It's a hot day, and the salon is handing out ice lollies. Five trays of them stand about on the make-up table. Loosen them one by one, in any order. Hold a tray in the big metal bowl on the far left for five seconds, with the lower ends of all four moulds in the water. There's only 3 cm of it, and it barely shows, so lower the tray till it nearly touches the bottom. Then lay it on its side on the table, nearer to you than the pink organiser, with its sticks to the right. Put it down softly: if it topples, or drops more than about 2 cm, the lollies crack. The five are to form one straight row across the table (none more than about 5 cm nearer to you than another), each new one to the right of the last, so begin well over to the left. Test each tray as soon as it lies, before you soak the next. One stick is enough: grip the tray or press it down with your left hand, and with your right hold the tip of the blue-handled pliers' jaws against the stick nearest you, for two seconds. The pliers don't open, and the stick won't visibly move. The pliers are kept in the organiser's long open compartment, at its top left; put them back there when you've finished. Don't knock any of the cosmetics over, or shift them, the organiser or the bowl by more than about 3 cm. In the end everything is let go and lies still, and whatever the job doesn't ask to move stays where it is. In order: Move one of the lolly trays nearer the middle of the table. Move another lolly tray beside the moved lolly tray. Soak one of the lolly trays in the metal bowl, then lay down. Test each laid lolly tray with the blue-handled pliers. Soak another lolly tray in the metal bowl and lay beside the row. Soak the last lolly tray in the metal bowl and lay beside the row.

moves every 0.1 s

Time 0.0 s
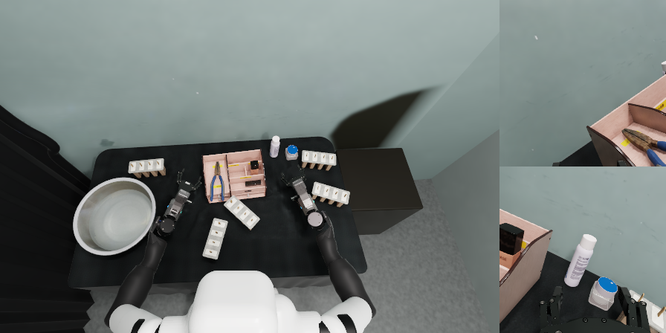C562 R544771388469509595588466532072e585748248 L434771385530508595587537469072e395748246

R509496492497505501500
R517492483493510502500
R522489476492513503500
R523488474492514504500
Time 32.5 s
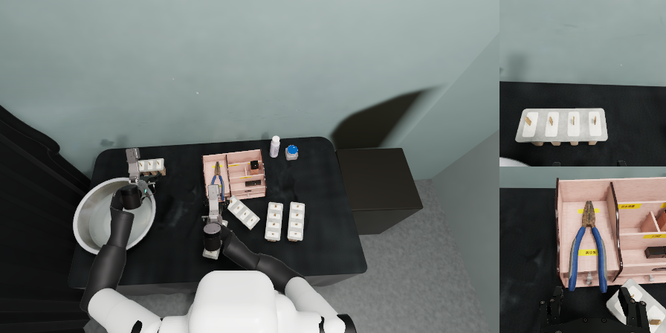C562 R462773353495564577600501506072e533753266 L387772385493571570599500510072e382730259

R495505501499503500500
R499503501
hold
hold
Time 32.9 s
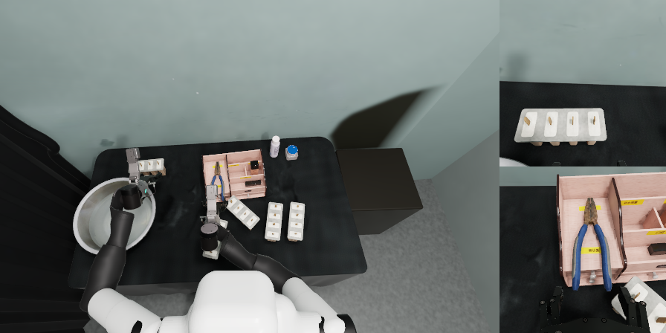C562 R461774353496564576600501504072e531753265 L387772385493571570600499510072e382730259

hold
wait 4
L499509505499500500500
L499517510498500500500
L500525514497500500500
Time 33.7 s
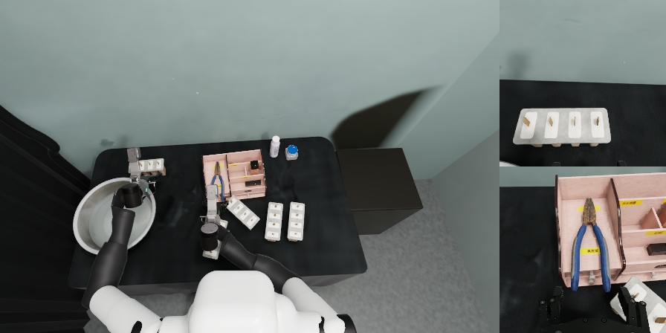C562 R462774353497564577600501504072e531753265 L386775386493572569599500510072e382730261

L500527517497500499500
L500527517497501499500
L500526517
L500515510
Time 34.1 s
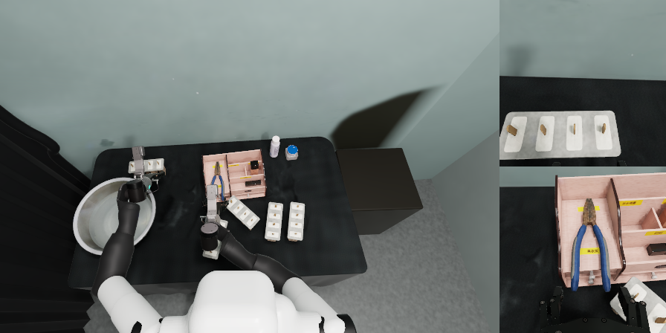C562 R462774353497564577600501504072e531753265 L385787393494574567600500509072e388730269

L501513510
L501513513
L502513510
L501510509
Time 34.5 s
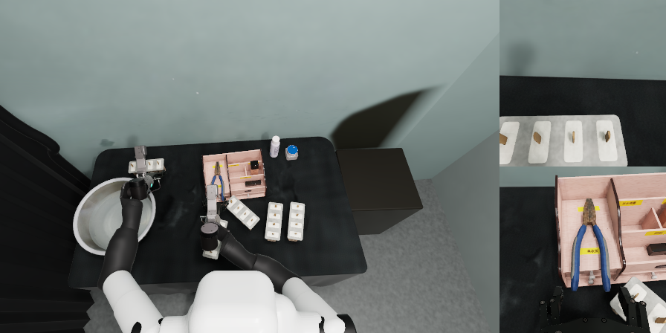C562 R462774353497564577600501504072e531753265 L385791397494574567600500510072e391730274

L501509509
L502508507
L502506505
L502505505
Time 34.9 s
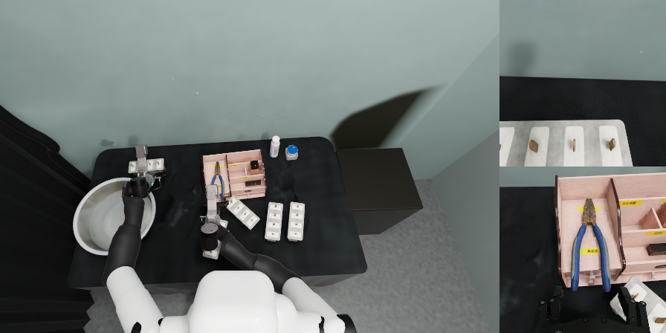C562 R462774353497564577600501504072e531753265 L385794400494574567600500510072e394730277

L502505505
L502506505
L502506505
L502504504
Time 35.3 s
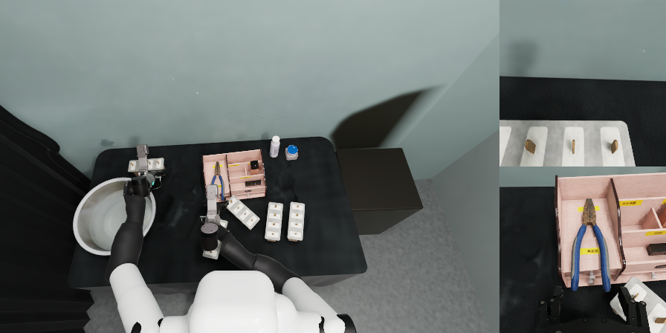C562 R462774353497564577600501504072e531753265 L385796402494574567600500510072e396729279

L503502502
L502500501
L503500501499500500460
L502500501499500500460
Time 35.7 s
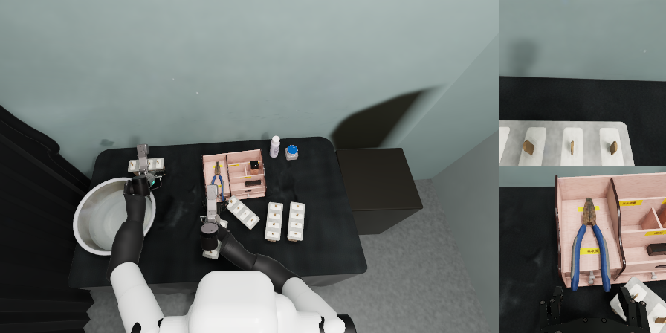C562 R462774353497564577600501504072e531753265 L385797402493574566600500510061e396729280

L502500501500500500460
L502501500500500500460
L502501500500500500460
hold
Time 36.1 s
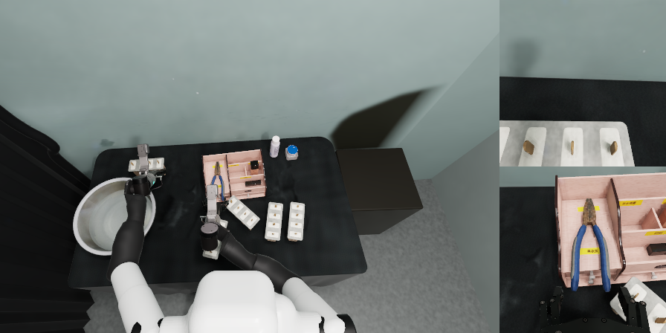C562 R462774353497564577600501504072e531753265 L385797402493574566600500510061e396729280

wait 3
L500490499
L500479499
L495459497501502500490
L493445494502503500490
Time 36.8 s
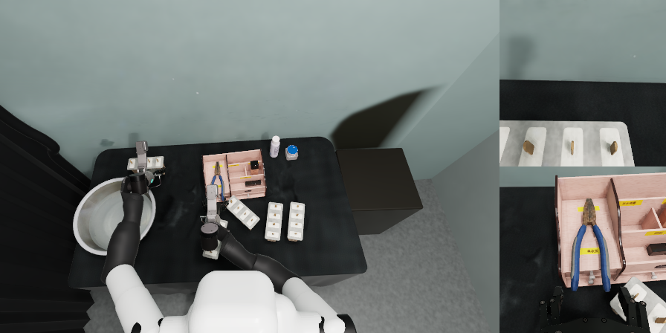C562 R462774353497564577600501504072e531753265 L386787400495576565600499508061e392727277

L489440489503503501490
L489441484503503501490
L484452472502504501490
L480462462502504501490
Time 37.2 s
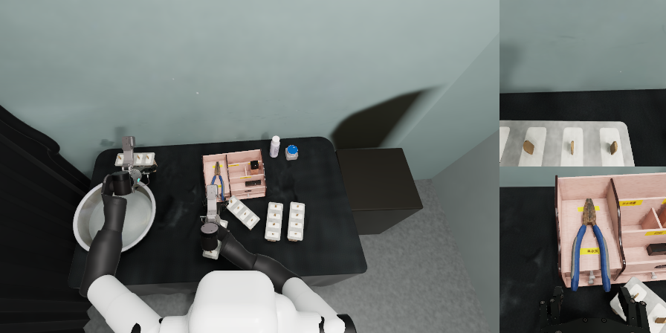C562 R462774353497564577600501504072e531753265 L382767391499574567600499502061e381722267

L478480460501503501490
L481491464502503501490
L483497465
L487497477
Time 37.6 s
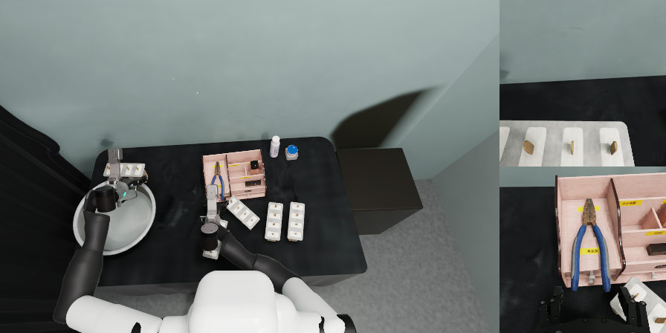C562 R462774353497564577600501504072e531753265 L376765376502574568600499498061e372717251

L487500479500501501490e488480478
L488504474501503500490e486474472
L481508467501503502490
L488505478
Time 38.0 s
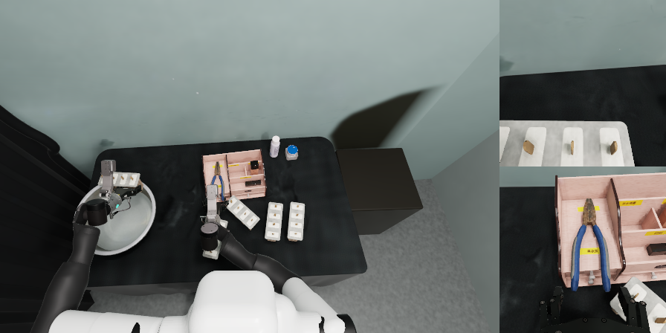C562 R462774353497564577600501504072e531753265 L371767366504573568600499495061e367708241

L489509480
L490513478501502500490
L485520472
L489512482
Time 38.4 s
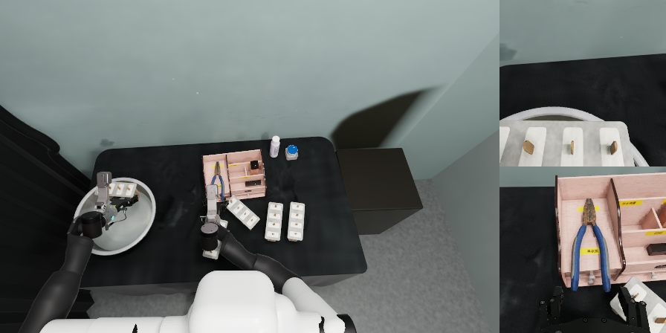C562 R462774353497564577600501504072e531753265 L368773357506573568600499493061e365700236

L492515484500502502490
L492519483501503501490
L489525478
L490524484500501501490
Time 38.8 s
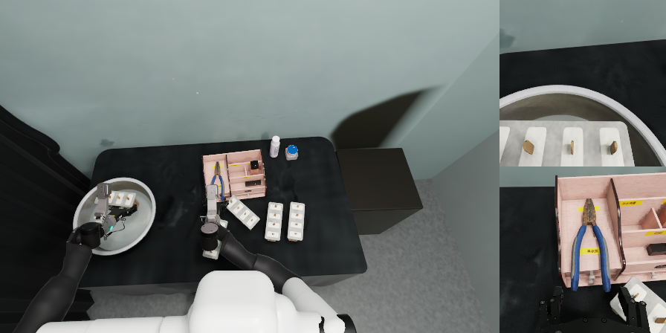C562 R462774353497564577600501504072e531753265 L365782351507573568599500490061e365696234

L493520490
L495518494
L496511497
L498508500
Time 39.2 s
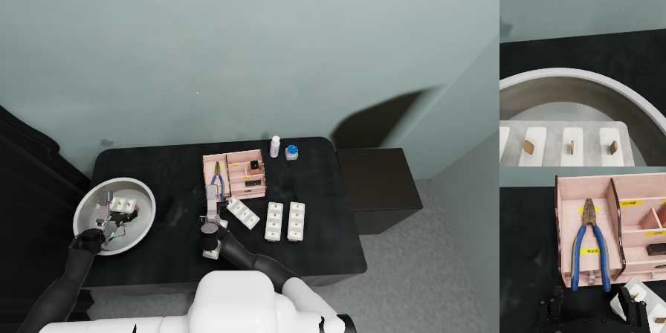C562 R462774353497564577600501504072e531753265 L364789348507573568599500489061e365699234

L498507501
L499507502
L498504503
L498503503
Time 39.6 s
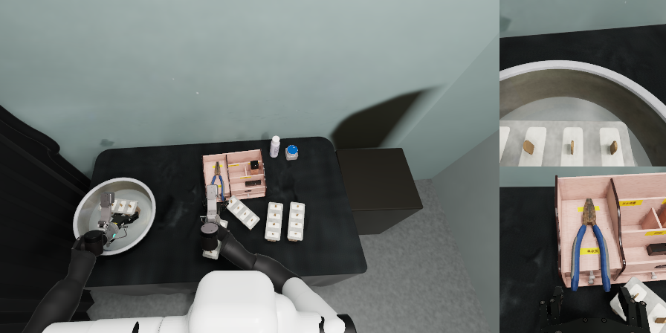C562 R462774353497564577600501504072e531753265 L364793347507573568599500489061e365702234

L498503503
L499504503
L499501503
L499498503
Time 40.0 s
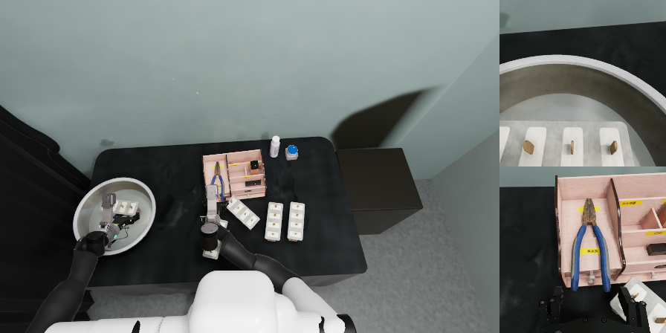C562 R462774353497564577600501504072e531753265 L364795347508573568599500489061e366705234

L498496504
L498496504
L499497502
L499498501
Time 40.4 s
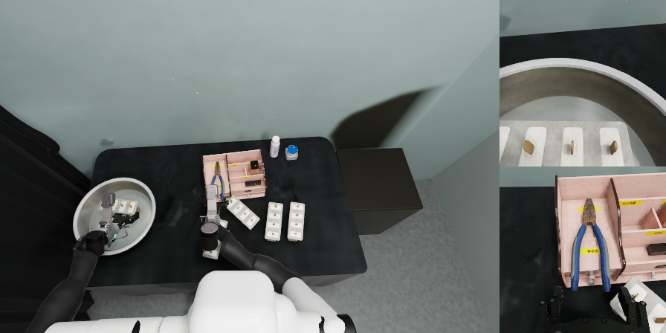C562 R462774353497564577600501504072e531753266 L363795348507572569599500489061e366705234

hold
hold
R499504507
R499507513
R500506512
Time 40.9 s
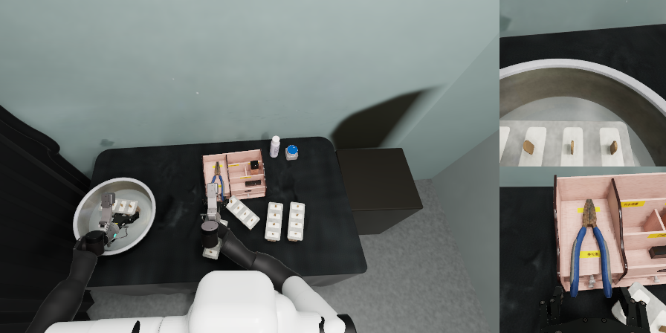C562 R462776357497564577600501504072e530752267 L363794348507572569599500489061e366705234

R500504509
R499504508
R499503508
R499503507
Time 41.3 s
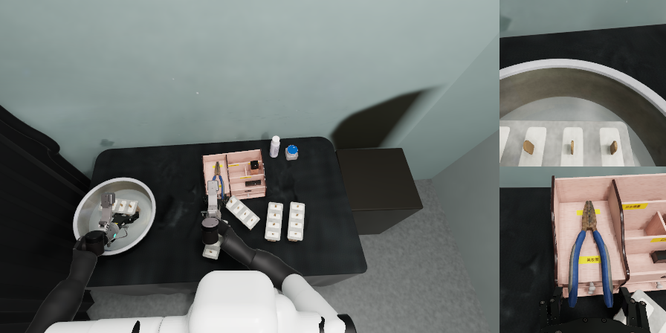C562 R462778360497564577600500503072e530751269 L363794348507572569599500489061e366705234

R499503507
R500503507e502495509
R499502506e503494510
R501501504
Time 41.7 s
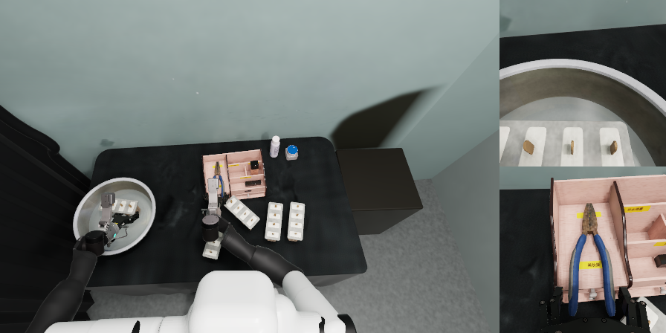C562 R461779362497564577600501503072e531750271 L363794348507572569599500489061e366705234

hold
hold
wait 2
R500502502
R499503504
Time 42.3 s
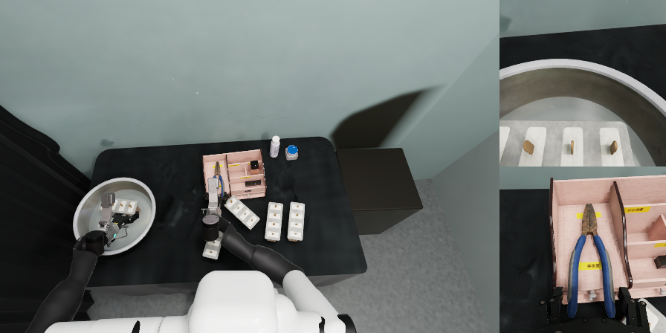C562 R462779363497564577600501503072e531749272 L363794348507572569599500489061e366705234

R499504506
R499503506
R499501504
R499501504e501495508
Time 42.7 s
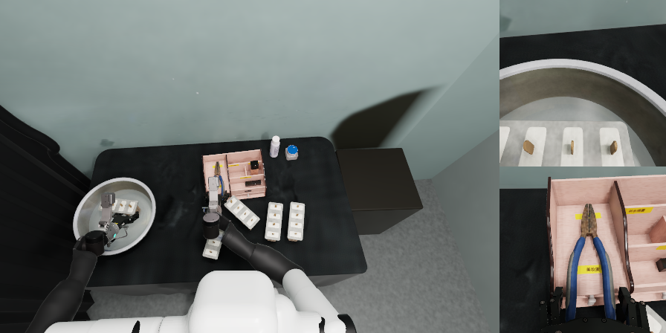C562 R461781365497564576600501504072e531748273 L363794348507572569599500489061e366705234

R498502506e502493510
R501501506
R500501505
R500502505
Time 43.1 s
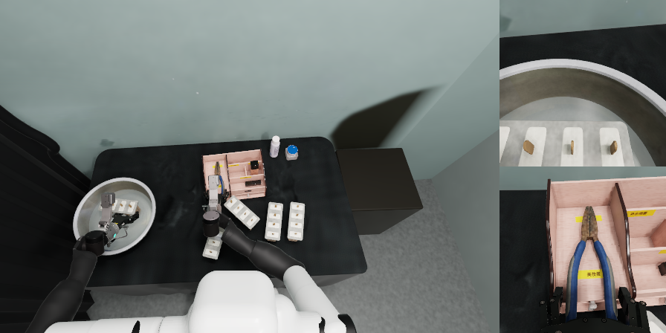C562 R462782367497564577600501503072e532747276 L363794348507572569599500489061e366705234

R499502503
R499502504
R498502505e501493509
R498500504e502493510
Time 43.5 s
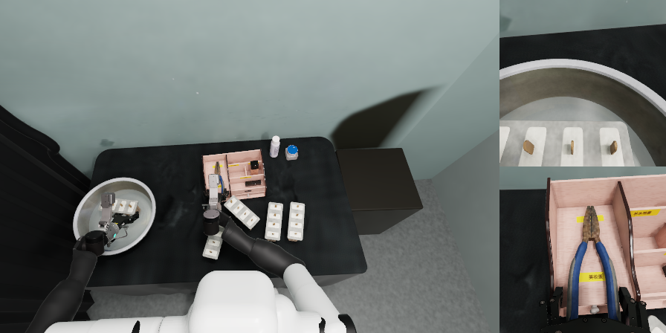C562 R461783369496565576600501504072e532746277 L363794348507572569599500489061e366705234

R501500506
R501502506
R500502504
hold
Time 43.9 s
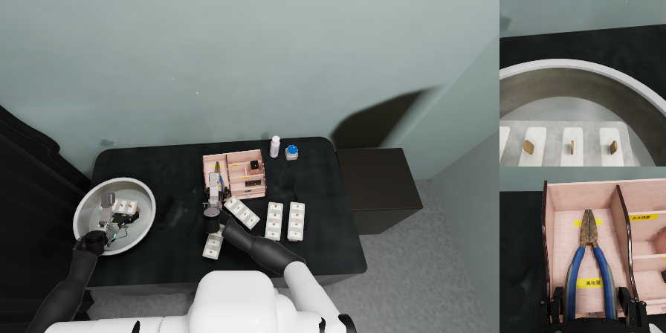C562 R462783370497564577600500503072e532744279 L363794348507572569599500489061e366705234

hold
R498500499
R498500499
R499500499500500500460
R499500499500500500460
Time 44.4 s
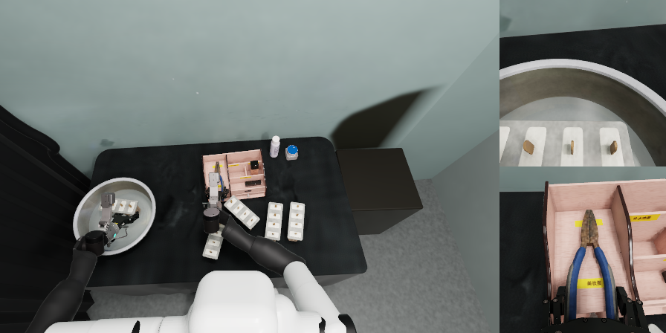C562 R461783371497564577600501503065e532744279 L363794348507572569599500489061e366705234

R499500500500500500460
R500500500500500500460
R500500500500500500460
hold
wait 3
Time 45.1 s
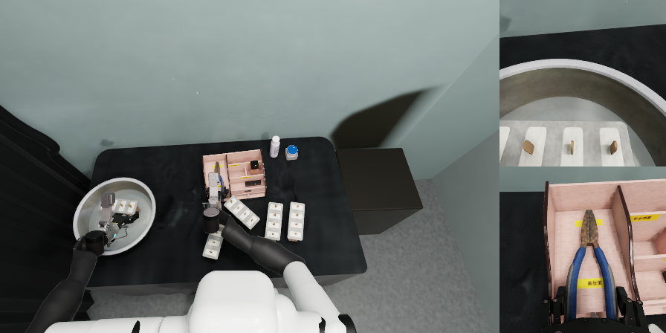C562 R461783370497564577600501503065e532744279 L363794348507572569599500489061e366705234

hold
hold
hold
hold
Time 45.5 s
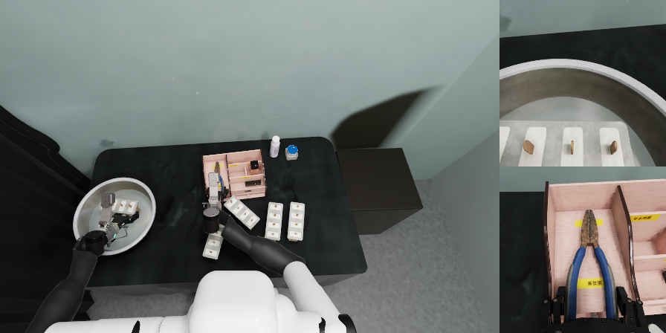C562 R461783370497564577600501503065e532744279 L363794348507572569599500489061e366705234

hold
hold
hold
hold
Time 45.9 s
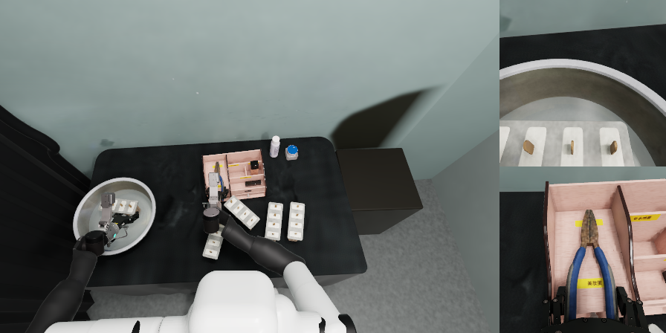C562 R461783370497564577600501503065e532744279 L363794348507572569599500489061e366705234

hold
hold
hold
hold
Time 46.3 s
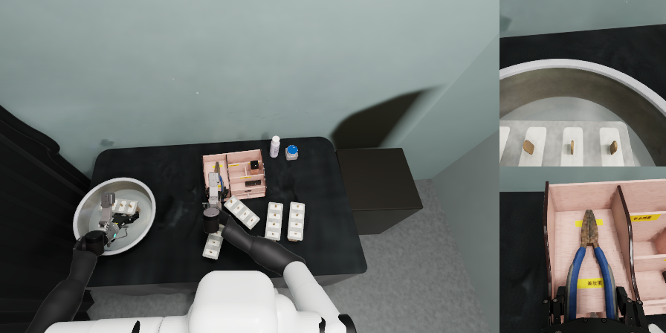C562 R461783370497564577600501503065e532744279 L363794348507572569599500489061e366705234

hold
hold
hold
R500491496
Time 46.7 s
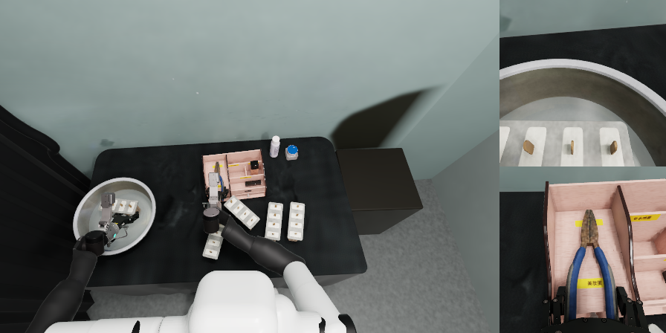C562 R461783370497564576600500503065e532744279 L363794348507572569599500489061e366704234

R500482493
R499471489500495501490 L500485500
R499466485500489501490 L501471500
R501472486501488501490 L507464502498505501490
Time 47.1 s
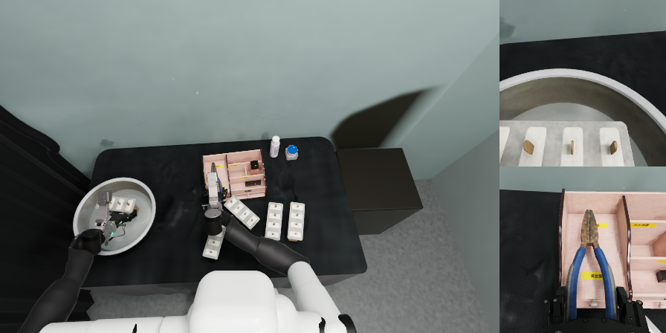C562 R460774365491565575599500512065e536745279 L363789348507572569600499490061e365699234

R501479488501488501490 L513467502495508501490
R500484490501488500490e524497506 L515467504495508501490
R500484488501487500490e525496506 L519468506495510502490
R499483484501486500490 L523470505493513502490
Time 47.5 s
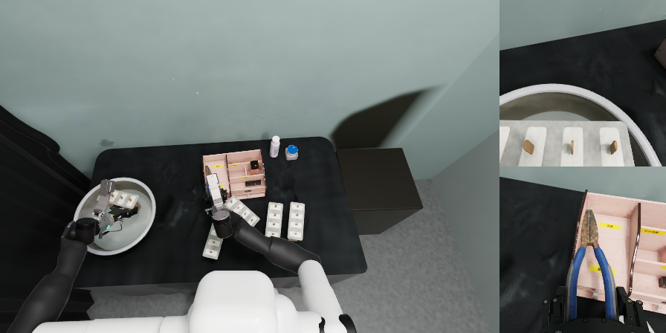C562 R460768358475566571594501533065e547745280 L370776348515580559597500475061e365692235

R500485486501489500490 L521475506495510501490
R499487480500488500490 L522476504496510501490
R498488471499484500490 L527478498493514503490
R499490478500489500490 L521482501495510502490
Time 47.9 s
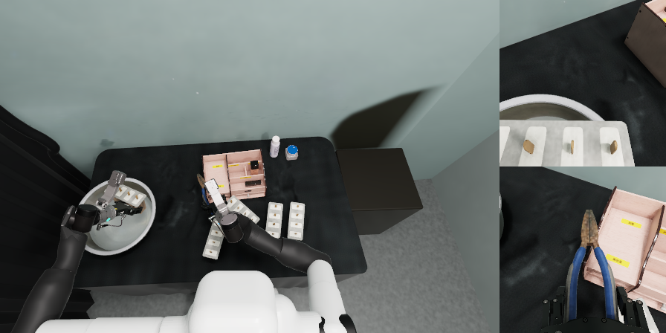C562 R459763349462567564586501550065e555744280 L379767347521586547591500459061e365695236

R500495478500491499490 L519485499497508501490
R498497469498489499490 L520490490495510502490
R498496467498488499490 L521491488494511502490
R498496468499489499490 L518493486495511503490
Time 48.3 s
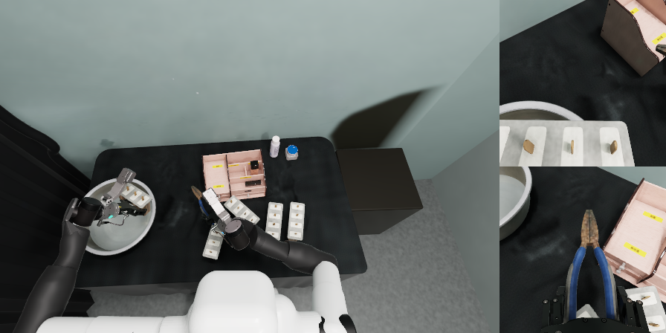C562 R458763338455569556579501562065e559744279 L385764343524589538585500448061e365697238

R498498466499489498490 L519495483495511504490
R497499463498488498490e515489507 L519497480494511504490
R498498478499493499490e514486511 L512497488497506502490
R500495481501493499490 L511499487497506503490
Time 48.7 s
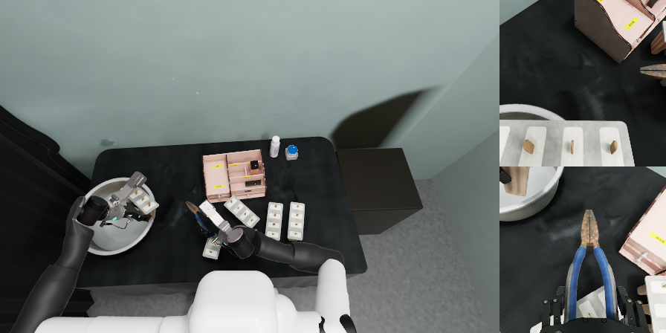C562 R457763324449572547568501573065e565741281 L392762336524593529577500436061e365695238

R499496472500490498490 L514501479495509505490
R497497464499488498490 L520500475494511504490
R498497479500493499490e509484512 L511499485497507503490
R498497479500493499490e509480515 L510500486497507503490
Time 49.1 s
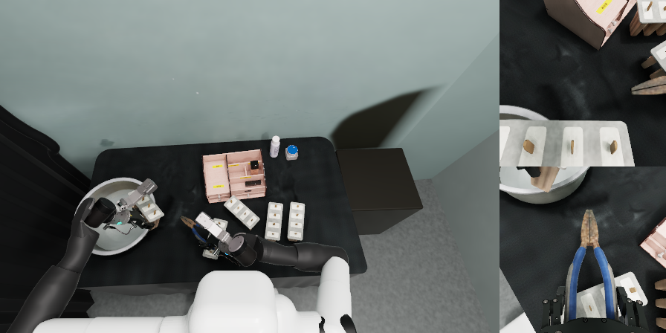C562 R455763312445574538558502582065e567738283 L397762328522596520568500427061e365692237

R500496474501490497490 L514501479496509505490
R497497464499488498490 L519501475495511505490
R498497479500492499490 L511500484497507504490
R498497479500492499490e503483513 L510501486498506504490
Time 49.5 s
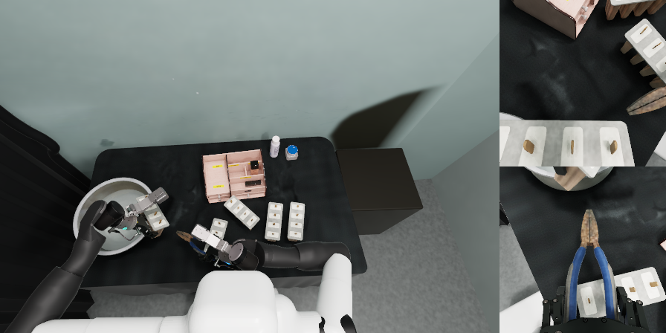C562 R455763300442577528546502589065e569735285 L402762320518598513559500419061e365691236

R498498472500490498490e502479516 L512502480497509505490
R498497465500488497490 L517502475495511505490
R498497480500493499490 L510501485497507504490
R496500479501493499490e495487510 L508504486498507504490
